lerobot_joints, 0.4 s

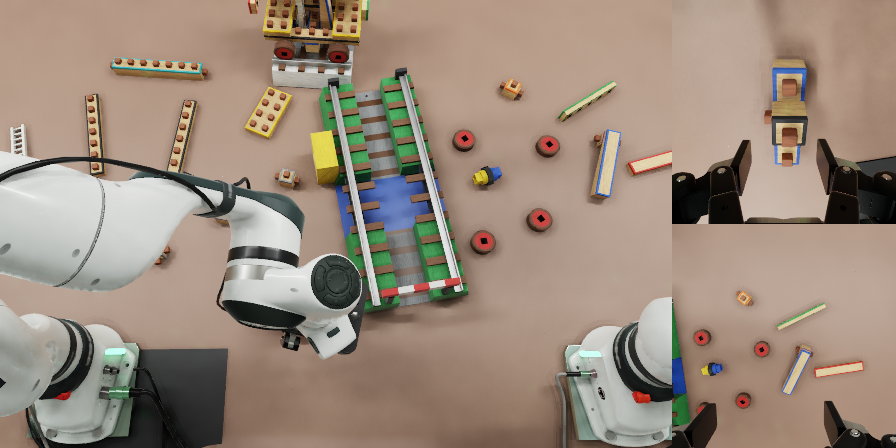R joints -4 0 4 -91 0 89 -8, 548 -526 456, -3 0 -100, 13 -99 0, 88. L joints -40 9 -42 -139 15 130 8, 75 113 92, 5 25 -97, -98 22 1, 55. Camera -93 19 1035, 35 1 -94, 0 -100 -1
{"right_j1.pos": -4.3, "right_j2.pos": -0.1, "right_j3.pos": 3.7, "right_j4.pos": -91.1, "right_j5.pos": 0.5, "right_j6.pos": 89.2, "right_j7.pos": -7.9, "right_grip.pos": 100, "left_j1.pos": -40.3, "left_j2.pos": 9.5, "left_j3.pos": -42.1, "left_j4.pos": -138.7, "left_j5.pos": 15.1, "left_j6.pos": 129.9, "left_j7.pos": 8.4, "left_grip.pos": 62}

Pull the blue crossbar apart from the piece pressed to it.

{"right_j1.pos": -4.3, "right_j2.pos": -0.1, "right_j3.pos": 3.7, "right_j4.pos": -91.1, "right_j5.pos": 0.5, "right_j6.pos": 89.2, "right_j7.pos": -7.9, "right_grip.pos": 100, "left_j1.pos": -41.0, "left_j2.pos": 10.6, "left_j3.pos": -41.5, "left_j4.pos": -138.0, "left_j5.pos": 16.8, "left_j6.pos": 130.1, "left_j7.pos": 6.8, "left_grip.pos": 63}
